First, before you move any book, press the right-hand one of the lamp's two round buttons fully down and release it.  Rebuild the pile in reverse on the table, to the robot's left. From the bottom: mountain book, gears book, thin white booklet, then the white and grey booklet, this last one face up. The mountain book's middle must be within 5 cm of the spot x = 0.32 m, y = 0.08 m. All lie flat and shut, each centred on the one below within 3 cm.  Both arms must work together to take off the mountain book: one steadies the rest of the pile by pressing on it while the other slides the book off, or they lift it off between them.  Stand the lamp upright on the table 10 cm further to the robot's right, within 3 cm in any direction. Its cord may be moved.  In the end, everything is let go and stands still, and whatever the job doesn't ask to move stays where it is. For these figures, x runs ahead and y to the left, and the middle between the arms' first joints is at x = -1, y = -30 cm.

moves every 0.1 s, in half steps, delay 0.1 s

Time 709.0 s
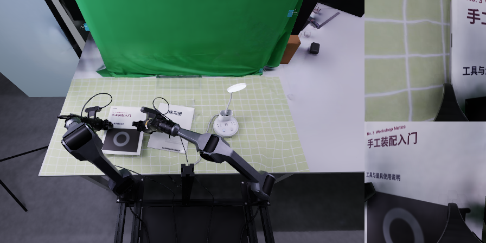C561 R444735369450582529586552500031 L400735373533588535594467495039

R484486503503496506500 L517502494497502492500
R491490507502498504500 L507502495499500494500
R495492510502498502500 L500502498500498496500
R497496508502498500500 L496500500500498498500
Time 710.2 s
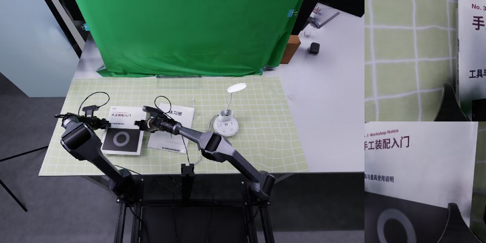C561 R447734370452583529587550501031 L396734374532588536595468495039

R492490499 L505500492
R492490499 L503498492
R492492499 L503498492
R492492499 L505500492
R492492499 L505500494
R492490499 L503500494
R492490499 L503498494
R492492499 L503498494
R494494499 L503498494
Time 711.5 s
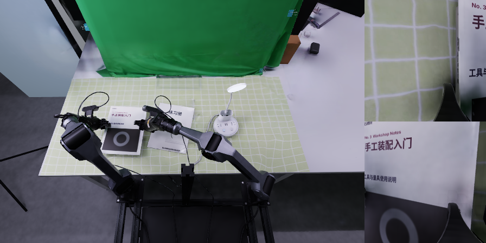C561 R447734371452583529586550501031 L396734374532588536594467495039

R494494499 L503500494
R494494499 L504500496
R494494499 L504500496
R494494499 L502500496
R494494499 L502500496
R494496499 L502500496
R496496500 L502500496
R496496498 L502500496
R496496498 L504500498
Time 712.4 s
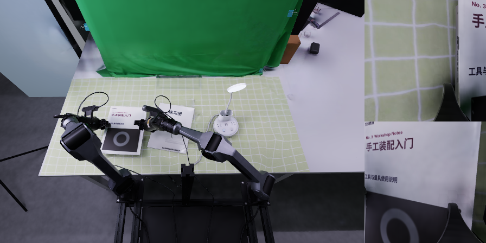C561 R447734371451582529586551501031 L396733374533587535594466495039

R496498498
R496498498
R496498498
R504478498 L498478500
R512458497 L492456499
R538466500498500498504 L520460506
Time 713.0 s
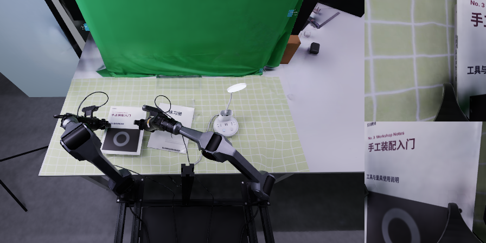C561 R447731371450582530586551502031 L397732373535587535593464496039

R560486502497502494500 L549470511502502504500
R570508504497504492500 L569486514502504504500
R570516508497504490500 L583496516502506504500
R570514506499504492500 L585498518502506504500
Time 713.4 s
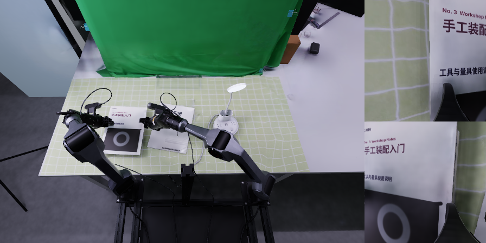C561 R457730371455584529588547500034 L406729374535588533594465494039

R566510508499504492500 L581496520504504504500
R568508508501504492500 L583496520504502504500
R569510510501504490500 L583496520504502504500
R569510510501504490500 L581496520
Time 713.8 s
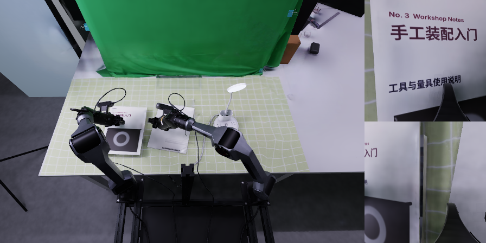C561 R469731371460587529590543497034 L420729376535588531594466490039

R571512511501504490500 L581496520506502503500
R574512509501504490500 L583496520506502503500
R570512508501502490500 L581496520504502502500
R570512508501502490500 L583496520504502504500
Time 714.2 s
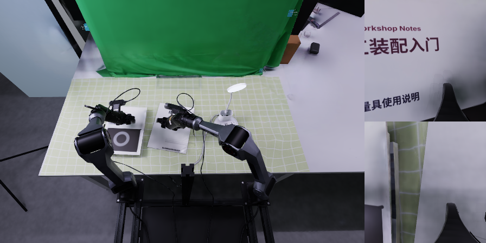C561 R480732372465589529592538494034 L434729379535588531594467487039

R572512509501502490500 L583496520
R570512508501504490500 L579496519504502504500
R571512511501504490500 L579498517504504504495
R570512508501504490500 L577498517504504504495
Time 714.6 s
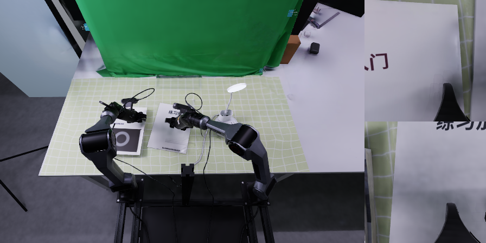C561 R492734373470591530594533492034 L447729381535589530594468486037

R566512508501502490500 L573498519506504505500
R548508506501502492500 L550498519506502505500
R536512505 L528512519506500503500
R528516503 L514524517506500503500
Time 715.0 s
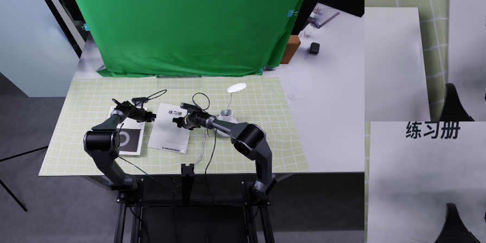C561 R500735374474592530595530491034 L457730382535589529594469484035

R524520502500500496500 L511530515506500503500
R522518504 L511530509
R518514504 L510526505
R516514503 L508522505
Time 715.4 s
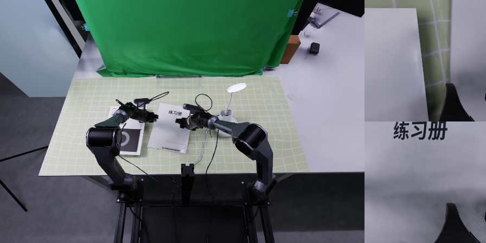C561 R504737374476592530595529490034 L458734383534589530594469484035

R514512501500500496500 L508520505
R514512501 L508520505
R514510501 L506518505
R512510501 L506514505
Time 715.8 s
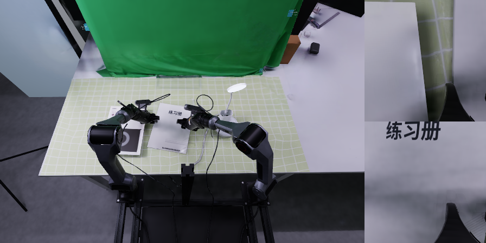C561 R505739374477592530596527491034 L459737383534589530594469484035

R510506503 L504510504
R506504503 L502506502
R504504502 L502504502
R504504500
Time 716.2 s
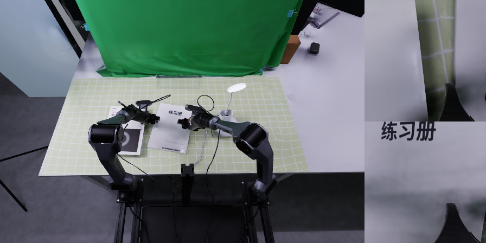C561 R506739374477592531596527490034 L459738383534589530594469484035

R504504500
R504504500
R504502500
R504502500
hold
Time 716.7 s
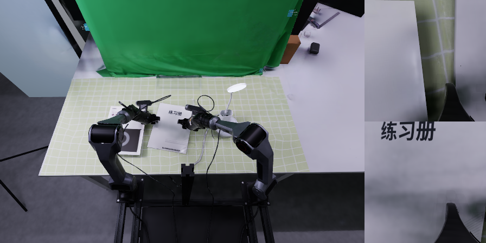C561 R506739374477592531596527490034 L460738384534589531594470484035

R502502500
hold
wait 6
R508506499 L504506498500502502500
R516510497 L510510499502502504500
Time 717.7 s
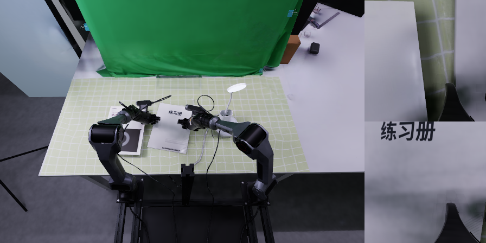C561 R507739374477592531596527490034 L460738384534589531594470483035

R514514497 L508518499
R506514499 L504522500
R498516500 L500524502
R496522502 L498522502
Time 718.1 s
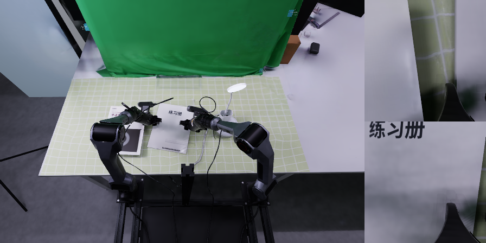C561 R509741374477592531596527490034 L461742383532589531594472482035

R503530494494502495500 L498520496498502500500
R507536485489504491500 L499520488494502501500
R497526488492502495500 L510520479490502499500
R482512494496502500500 L522518474488502499500
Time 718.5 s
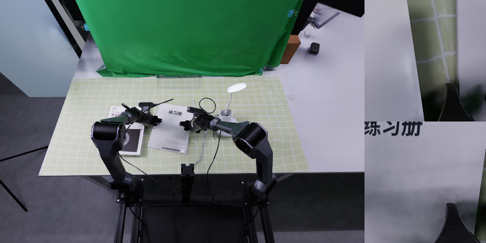C561 R509743374478593530596526490034 L461742384533589532594472482035

R466500499501500506500 L535518465486506495500
R453488504505500511500 L542518458483508492500
R445480505508498517500 L543518452481512490500
R437470510510496521500 L551518444477514488500
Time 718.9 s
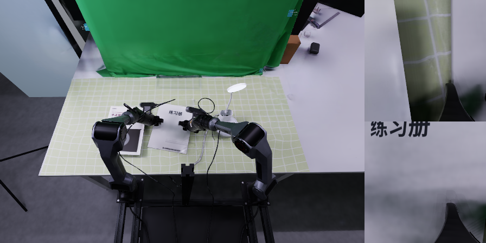C561 R507743374477592531596527489034 L463742384533589532594472482035

R437468512512496519500 L551512448479514488500
R438466514512496519500 L550506454481512488500
R440452521517496532500 L544486462486508501500
R441436525524498544500 L537468469491506513500
R449408529527498553500 L540432476496502522500
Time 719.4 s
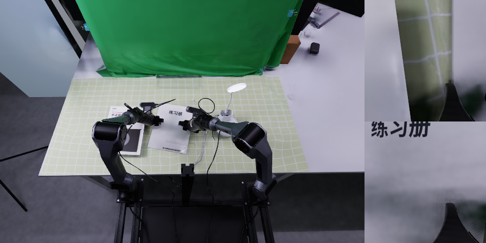C561 R507743374474591531595531490035 L464742383529590532595475483035

R451382534529502557500 L541398486504504526500
R449388533528502545500 L537416487502502518500
R443402533527502535500 L531448489499502508500
R441420531524502526500 L529478487
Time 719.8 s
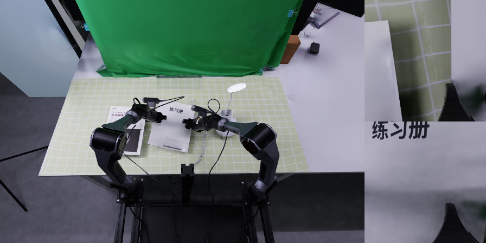C561 R508738374461586534589544490035 L465730383517592534598488483035

R443428527522500524500 L533488487496504496500
R445428527522502524500 L535488489498504496500
R445428527522502522500 L535486491501504494500
R445426527522502522500 L535486493501504494500
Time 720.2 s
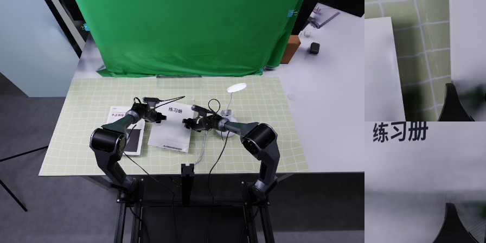C561 R508738374460585534589545491035 L464731382516593532598489483035

R443426527520502522500 L535486493501504494500
R443428527520502522500 L535486493501504494500
R443428527520502522500 L535486493501504494500
R425424525522500524500 L519476490499502494500
R407420524522498526500 L503466486
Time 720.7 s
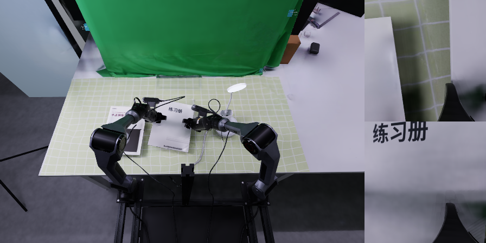C561 R508738374460585534589545491035 L464730382516593532598489483035

R380412519522496528500 L480464482498500496500
R362408513522494528500 L466468479496500496500
R382416511520496526500 L484478478497500494500
R391420506518496526500 L494486477495500493500
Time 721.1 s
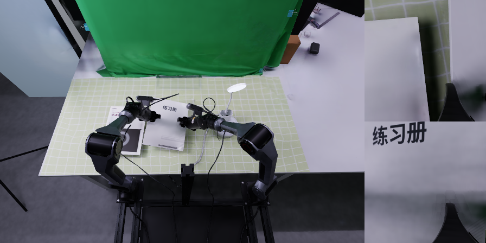C561 R499734375457583536587548493035 L455726381514593534598491484035

R381416503518494528500 L488484475495500491500
R363408499517492530500 L470478473493498491500
R378410499517492530500 L486480475495500491500
R374408496515492530500 L484480474493500491500
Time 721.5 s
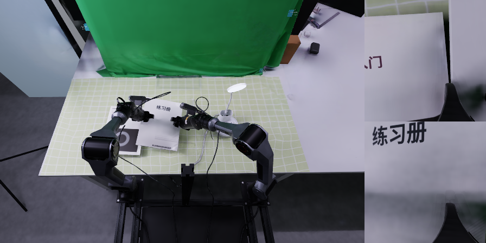C561 R490732375455582535587549494035 L447723380513593534599491486035

R392412498516494528500 L502486476493502491500
R374408492515492530500 L486482475493500491500
R363404487515490532500 L474476474493500491500
R376408491515492532500 L488480475493502491500
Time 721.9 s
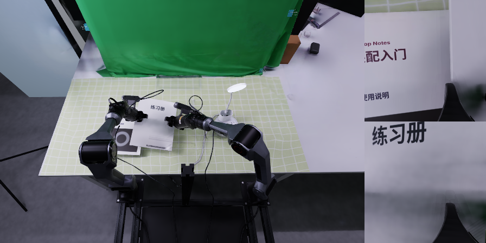C561 R482731374455582534587550496035 L439721378512593534599492488035

R375406486515492532500 L488478477493502491500
R365404483513490531500 L480478476493502489500
R377408485513492531500 L492482477493502489500
R371408480513490531500 L486484477493502489500
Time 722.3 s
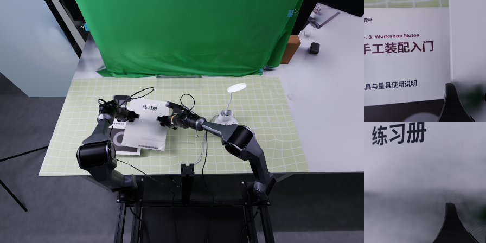C561 R474729374453582533586550498035 L430719377510594534599493490035

R367408478513490533500 L484486476493502487500
R381410479513492533500 L498488480493502487500
R376414474511490533500 L490490479493504487500
R364416471511490533500 L478492478493502487500
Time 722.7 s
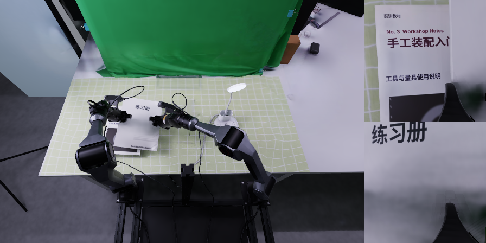C561 R464728373452581532586551499035 L421717376509593535599494492035

R378418473511490531500 L492494479493502487500
R383420467509490531500 L496498480491504487500
R379422465509490529500 L492504479489502485500
R365422463509488531500 L476506478489502485500
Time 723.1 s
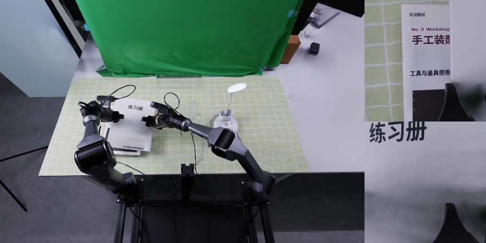C561 R454728373450581531585552502035 L411715375506593536600496494035

R385422461509490531500 L496506480492504483500
R401420461507490531500 L512508481490504483500
R411420462507492529500 L522508484490504481500
R423446467508492527500 L528528484490506475500
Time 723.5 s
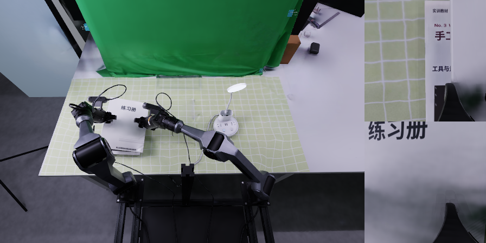C561 R447729372449581530585552503035 L404715374505593537600496495035

R433476466506492523500 L534550483489506471500
R439472468506494525500 L542546484489508471500
R442466471506494525500 L544544484489506469500
R442452473506494525500 L541540486491506465500
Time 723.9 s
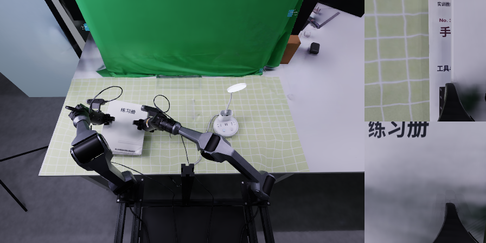C561 R445734370451582528586551503035 L402721373512593536599489495035

R444450473506494525500 L542544484492506461500
R444454473506494525500 L544546484490508459500
R446458473506494523500 L548544482490510457500
R446462471506494523500 L552540483490510457500
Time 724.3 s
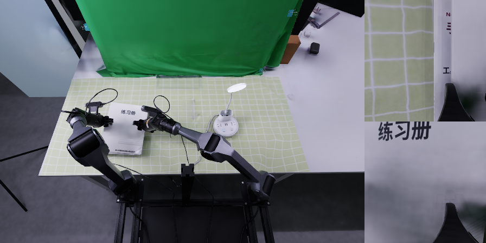C561 R445734371450582529586551503035 L401728374522591536597478496035

R446464471504494522500 L554528483492510459500
R448464471504494520500 L556520483491512463500
R462472480503496514500 L539510488494510475500
R473480489503496510500 L525504490495506486500
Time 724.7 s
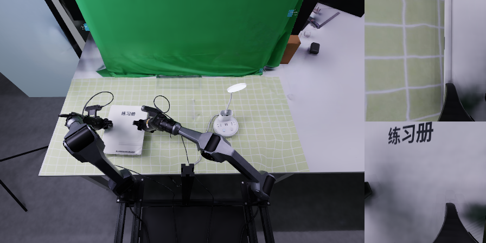C561 R445734371450582529586551503035 L400732374530588536595470496035

R473480489503496510500 L525504492495506489500
R482484496501498506500 L514504495497504492500
R488488501502498504500 L504506496498502496500
R493490505500498502500 L498506498498500498500
